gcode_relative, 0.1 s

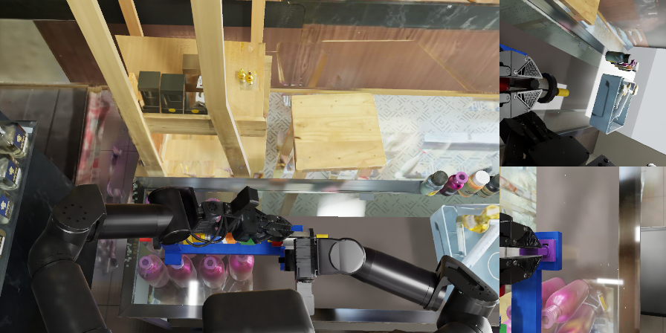R 302 -131 73, 19 0 -98, -2 100 0, 10. L 371 -106 141, 1 -86 -50, -96 -15 22, 15. Camera 52 12 1342, 39 -1 -92, 2 -100 2

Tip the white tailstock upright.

T1 G91 G1 X0.0 Y-0.4 Z0.0 A0.0 B0.0 C0.0 S0.0
T2 G91 G1 X0.0 Y0.0 Z0.6 A0.0 B0.0 C0.0 S0.0
